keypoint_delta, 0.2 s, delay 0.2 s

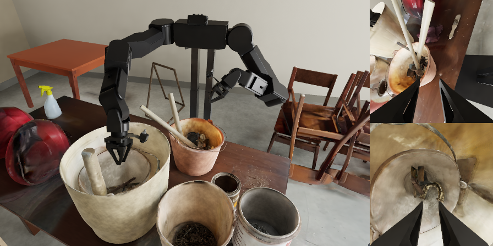R -229 577 608, 0 91 -42, -19 -41 -89, 32. L 122 541 981, -68 68 -27, 4 40 92, 40. Camera 798, 0 56 83, 100 0 0

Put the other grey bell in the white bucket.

R525428523480502506537501502 L500500500500502504500498496
